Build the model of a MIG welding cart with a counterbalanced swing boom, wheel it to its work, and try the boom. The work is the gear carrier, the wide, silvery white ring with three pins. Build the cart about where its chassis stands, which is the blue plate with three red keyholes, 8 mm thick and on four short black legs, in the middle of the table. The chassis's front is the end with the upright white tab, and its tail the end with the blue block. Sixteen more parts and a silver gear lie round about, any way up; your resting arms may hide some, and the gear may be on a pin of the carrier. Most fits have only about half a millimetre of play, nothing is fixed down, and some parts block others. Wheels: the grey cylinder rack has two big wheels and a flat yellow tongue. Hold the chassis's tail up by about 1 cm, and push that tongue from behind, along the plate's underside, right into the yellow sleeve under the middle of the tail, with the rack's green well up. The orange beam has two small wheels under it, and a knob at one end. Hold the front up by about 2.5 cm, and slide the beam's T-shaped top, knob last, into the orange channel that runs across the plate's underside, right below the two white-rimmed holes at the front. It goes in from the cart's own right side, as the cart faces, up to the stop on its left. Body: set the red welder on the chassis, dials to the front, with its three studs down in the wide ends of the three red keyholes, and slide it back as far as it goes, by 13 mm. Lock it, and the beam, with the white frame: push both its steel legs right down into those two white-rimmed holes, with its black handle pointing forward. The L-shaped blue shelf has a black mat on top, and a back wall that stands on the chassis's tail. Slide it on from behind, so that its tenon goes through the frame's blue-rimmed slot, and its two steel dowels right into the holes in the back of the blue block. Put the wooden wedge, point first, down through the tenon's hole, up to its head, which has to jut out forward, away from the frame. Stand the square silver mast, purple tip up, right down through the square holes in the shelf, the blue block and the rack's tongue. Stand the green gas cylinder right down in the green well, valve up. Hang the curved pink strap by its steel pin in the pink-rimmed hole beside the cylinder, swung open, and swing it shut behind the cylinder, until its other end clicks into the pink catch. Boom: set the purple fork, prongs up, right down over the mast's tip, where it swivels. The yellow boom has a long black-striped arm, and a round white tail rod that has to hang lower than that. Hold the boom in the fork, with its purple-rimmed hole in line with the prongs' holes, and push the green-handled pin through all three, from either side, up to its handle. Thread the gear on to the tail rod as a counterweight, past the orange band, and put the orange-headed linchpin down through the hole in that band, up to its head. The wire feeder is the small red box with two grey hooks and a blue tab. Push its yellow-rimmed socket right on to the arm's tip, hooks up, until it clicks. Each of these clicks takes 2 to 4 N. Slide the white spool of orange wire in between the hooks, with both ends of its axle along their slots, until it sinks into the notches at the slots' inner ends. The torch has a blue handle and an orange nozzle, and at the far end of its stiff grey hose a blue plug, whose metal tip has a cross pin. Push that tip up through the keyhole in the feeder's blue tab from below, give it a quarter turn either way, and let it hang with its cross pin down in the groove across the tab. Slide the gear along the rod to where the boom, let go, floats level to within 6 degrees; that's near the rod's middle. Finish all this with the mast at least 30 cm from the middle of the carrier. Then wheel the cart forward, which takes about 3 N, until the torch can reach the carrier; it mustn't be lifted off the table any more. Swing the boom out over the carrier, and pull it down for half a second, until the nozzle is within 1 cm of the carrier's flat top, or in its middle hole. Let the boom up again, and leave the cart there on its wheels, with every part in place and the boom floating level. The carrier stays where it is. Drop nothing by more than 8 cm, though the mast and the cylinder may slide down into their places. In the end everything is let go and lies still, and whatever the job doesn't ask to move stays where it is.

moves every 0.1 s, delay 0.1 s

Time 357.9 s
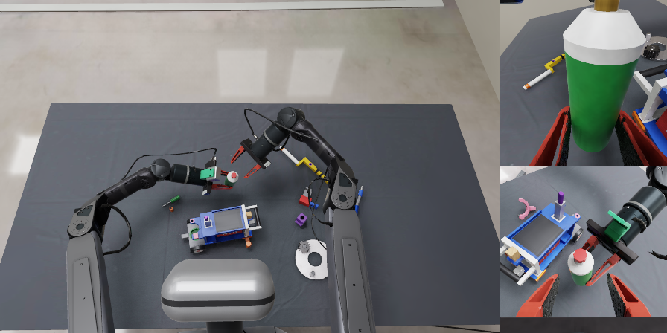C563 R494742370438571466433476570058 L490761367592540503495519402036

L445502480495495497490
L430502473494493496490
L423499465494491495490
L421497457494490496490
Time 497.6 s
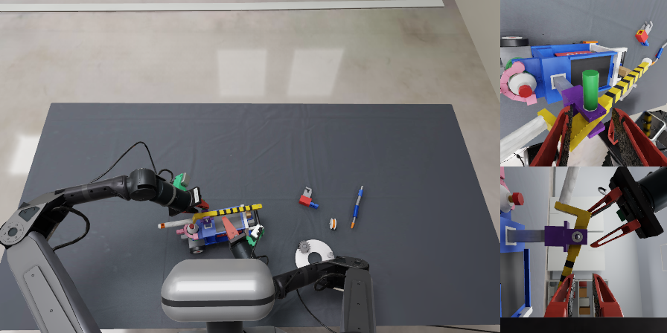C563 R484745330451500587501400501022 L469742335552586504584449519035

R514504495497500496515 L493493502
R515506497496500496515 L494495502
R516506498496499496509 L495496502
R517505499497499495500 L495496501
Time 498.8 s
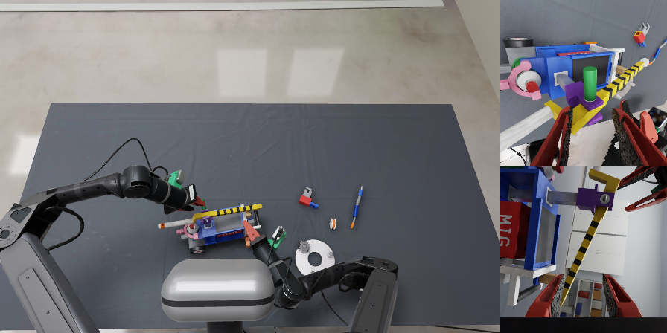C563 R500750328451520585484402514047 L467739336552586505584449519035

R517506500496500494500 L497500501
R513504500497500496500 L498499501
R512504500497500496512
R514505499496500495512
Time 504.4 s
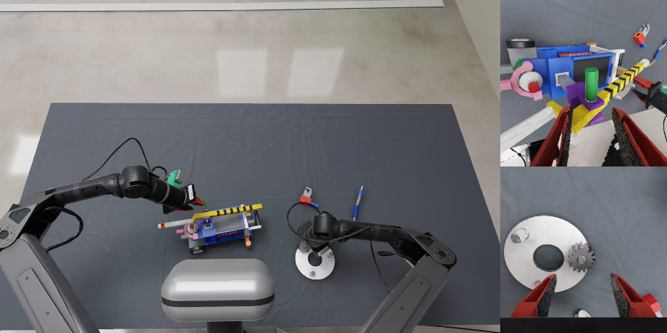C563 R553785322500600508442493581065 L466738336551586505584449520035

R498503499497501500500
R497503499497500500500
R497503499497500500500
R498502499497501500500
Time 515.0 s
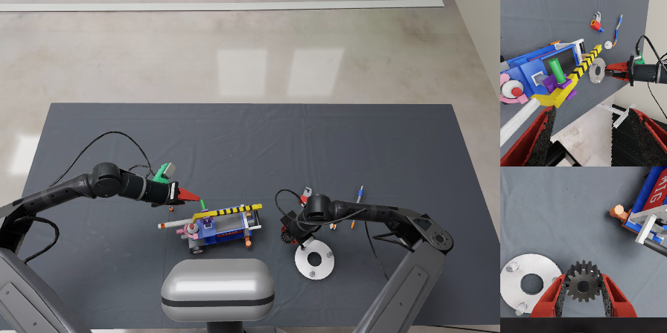C563 R533767323478597496440489579040 L463723335572569505569428491065

R485491504500498505490 L498496501501502496500
R485490504500498505490 L498496501501502496500
R487491504500499504490 L498497501502502497500
R486491504500499504490 L498498502502501497500
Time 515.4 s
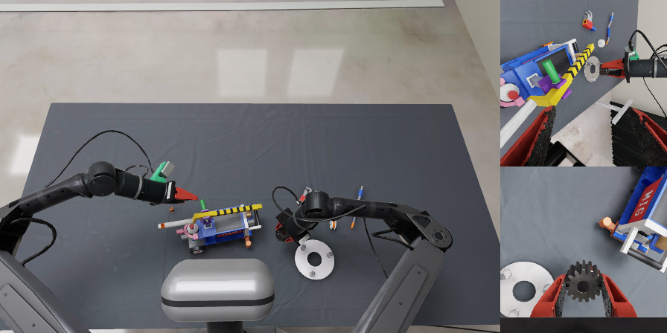C563 R528763323472596496439486578040 L463721335576565503565425486065

R485491504500498505490 L498498501501501496500
R484491504500498505490 L498498501501502496500
R485491504500499505490 L497499501502502496500
R484491503500499505490 L498498502502502497500
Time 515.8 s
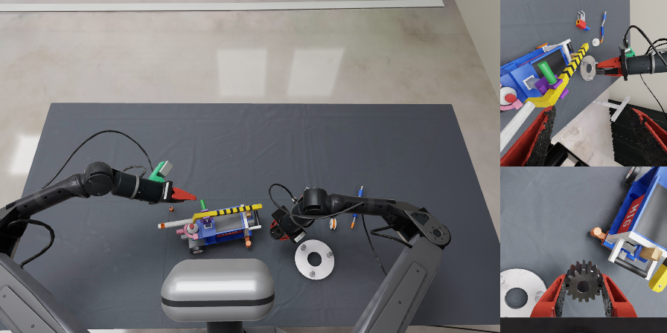C563 R524760324468594495438483577040 L462720334578562502561423482065

R485491503500498505490 L497499501501502497500
R484490504500498505490 L498498501501502496500
R486491504500499505490 L498499501501501497500
R485491504501498505490 L498500501501501497500
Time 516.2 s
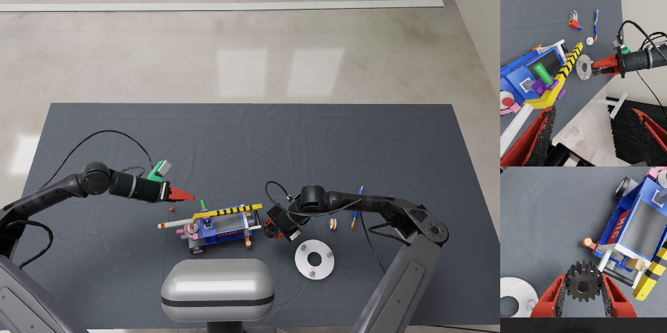C563 R518756324461592493438480576040 L462719334582558501556421477065

R485492503500498505490 L498499501502502496500
R484491504500499506490 L497499502502502496500
R484491504500499506490 L497500502501501496500
R485491504500498505490 L498500501501501497500
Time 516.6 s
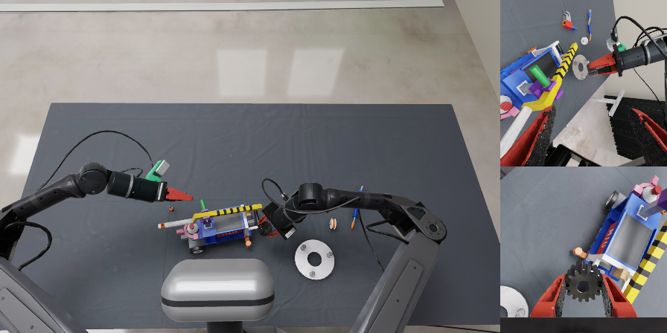C563 R514753325456589492438476575040 L461718334584554500552419472065

R484491504500498505490 L498500501501502497500
R483490504500499505490 L498499501502502496500
R485492503500499505490 L498500501501502497500
R485492503500498505490 L498501501501502497500
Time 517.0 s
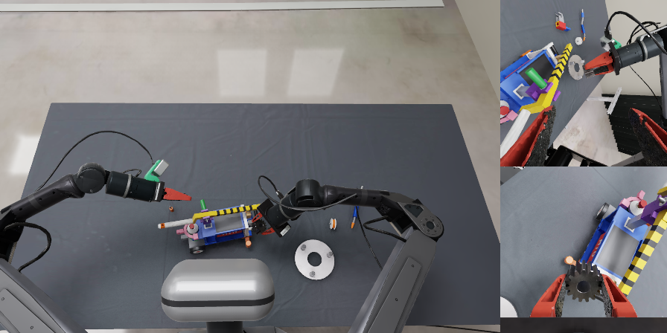C563 R509750326451587491438472573040 L461717334587550498547418468065

R485492503500498505490 L498500502502502497500
R483491504500499506490 L498501501501502496500
R483491504500499506490 L497501500501502496500
R484491504500498505490 L497502500501502497500
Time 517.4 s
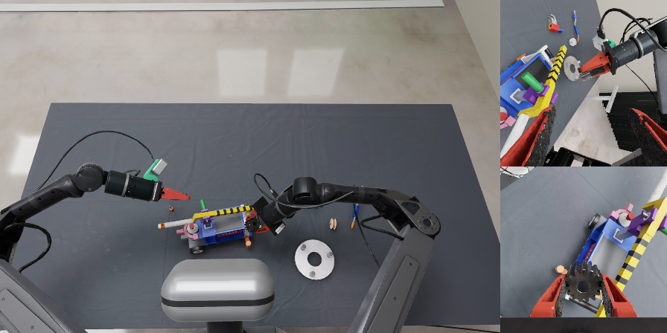C563 R504747326446583490438469572040 L460716334589546496541416464065

R483490504500498505490 L497501500501502497500
R483490504500499506490 L498501501501502497500
R485492503500499505490 L498502501501502497500
R485493503499499505490 L498502500501502497500
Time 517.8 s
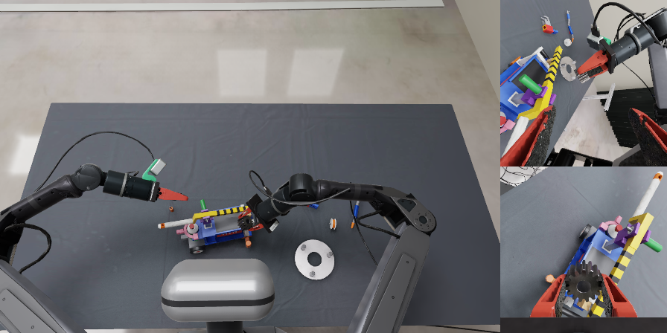C563 R499744327441580488439465571040 L460716334591542495536416460065

R483492504500498506490 L498502500501502497500
R483491504500498506490 L497502500501502497500
R483491503499499506490 L497503500501502497500
R483491504500499506490 L498503500501502497500
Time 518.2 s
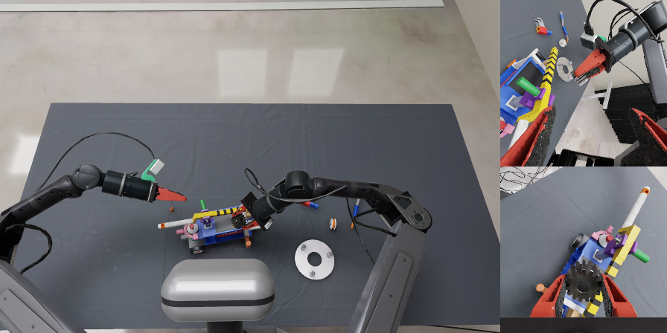C563 R494741327436576486439462570040 L459716334592538493531416457065

R483492504500499506490 L498502500501503497500
R483491504500499505490 L498502500501503497500
R485492503500499505490 L499502500501502497500
R484492503500498505490 L499503499501502497500
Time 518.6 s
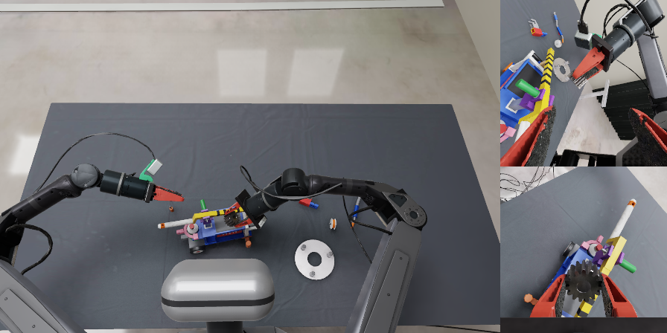C563 R489739328432572485441459569040 L458716334593535490527416454065

R483493504499498506490 L499504499501503497500
R482492504499499506490 L499504500501503497500
R482493503499499506490 L499504500501503497500
R483493503500499506490 L500503500501503497500
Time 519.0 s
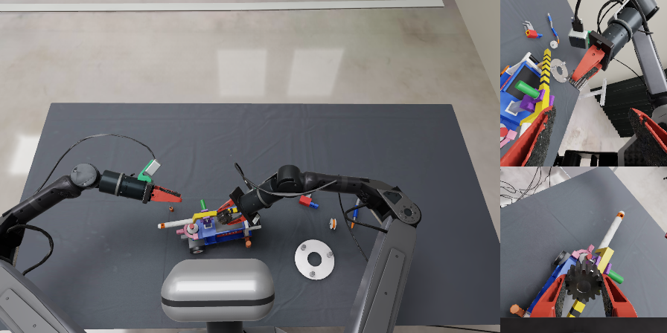C563 R483736329428567482442455568040 L457716334595530488521416450065

R482493503500499506490 L500503500501503496500
R483493503499499506490 L501503499502503496500
R484494503499499505490 L501504499501502497500
R484495503499499505490 L501504499501503497500
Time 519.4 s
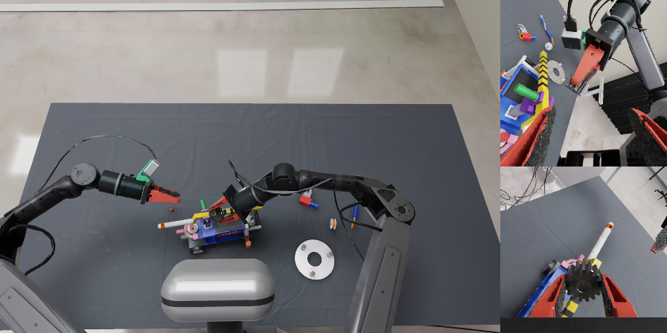C563 R478733329424562481443452567040 L456717334595526486515417447065

R483495503499499506490 L500505499501503497500
R482495503499499506490 L501505499501503497500
R482495503499499506490 L501505499501504497500
R482494503499499506490 L501505499501504497500
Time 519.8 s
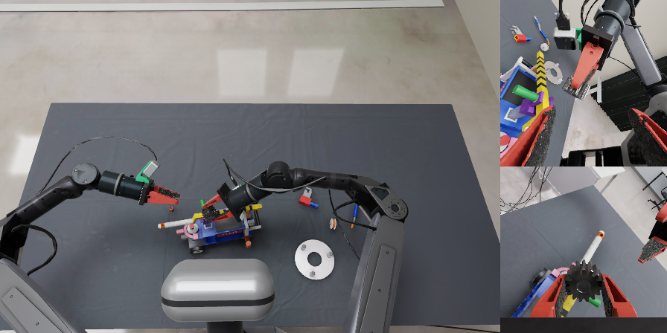C563 R473731330420557478445448566040 L455718334596523483509418444065

R483495503499499506490 L501505500501503496500
R484495503500499506490 L501505499501503497500
R485496503499499505490 L501505499501503498500
R486497502499499504490 L501505499501503497500
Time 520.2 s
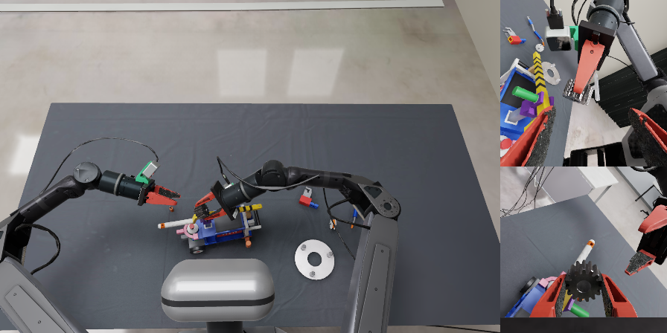C563 R468729330418551477447445565040 L455719334596519480504419442065

R487497503499500504490 L501506500501503496500
R488497502500500504490 L501507499501503496500
R489498503500500504490 L501507499501503497500
R490498502499500503490 L501507499501503497500
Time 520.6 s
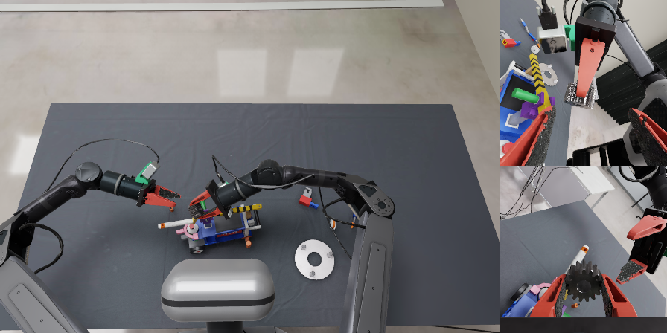C563 R464728331416547475449443564040 L454720334596515477498421439065

R490499503499500503490 L502506500501503498500
R491498502500500503490 L502505499501502498500
R492499502 L502504499501502498500
R492498502499500503490 L501505499500502498500
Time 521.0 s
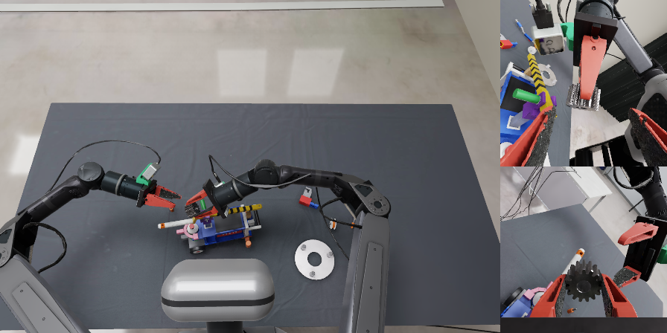C563 R462728331415545474450442564040 L454722334596513475494422437065

R493498503499500503490 L501504500
R494500503 L502504499500502498500
R496500502 L502504499
R497500501 L502505499500502499500
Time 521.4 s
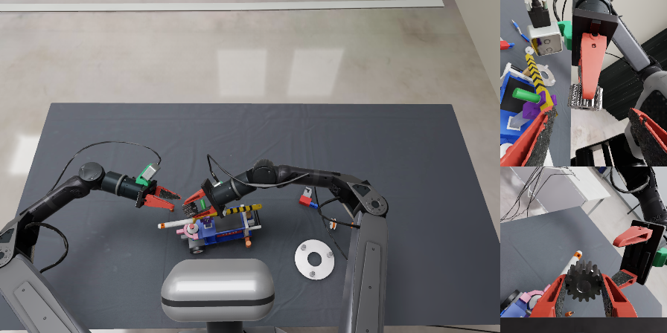C563 R460728331414543473450441564040 L453723334596511473491423437065

R497499502 L502505499501502499500
R497499502 L502504500
R498500501 L502504499500501498500
L502504499
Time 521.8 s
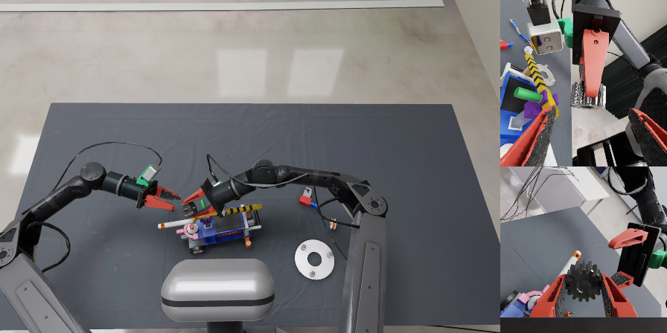C563 R460727332414543473451441564040 L453724333595510472489424436065

L501505499500502499500
L501504499
L502504500500501499500
L502504499500501498500
